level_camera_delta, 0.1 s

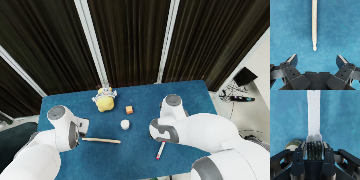R 172 1028 327, 3 100 -4, 99 -3 -10, 34. L -313 977 260, 0 100 0, -8 0 -100, 85. Camera 1110, -1 87 49, 100 1 0

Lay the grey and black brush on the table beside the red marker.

R535496486504487503466 L500500500500500500501
